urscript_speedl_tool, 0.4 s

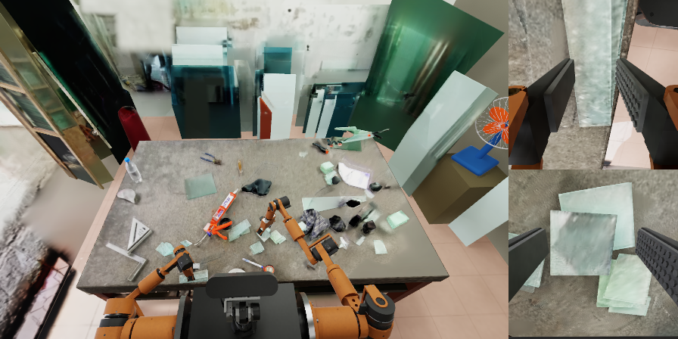R 69 1352 704, -9 99 10, 72 0 70, 70. L -333 1362 444, 0 100 0, 15 0 -99, 35. Camera 1408, 0 74 67, 100 0 0

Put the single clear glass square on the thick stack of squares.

speedl(in_tool([-0.010, -0.009, 0.007, -0.01, -0.02, 0.07]), a=5) # right
rq_move(0) # right
speedl(in_tool([0.000, 0.000, 0.000, 0.00, 0.00, 0.00]), a=5) # left
rq_move(127) # left
